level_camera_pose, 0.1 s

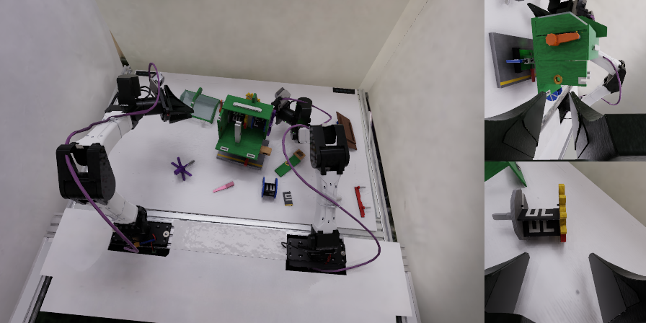R 126 870 718, -73 15 66, 65 -11 75, 80. L -172 695 559, 88 28 39, 35 -93 -12, 33. Camera 922, 2 88 47, 100 -2 0
R532717429427515566565489575080 L457674390588528539535407488033

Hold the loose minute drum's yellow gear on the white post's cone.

R528724426423517562561490579081 L457674390588528539535407488034
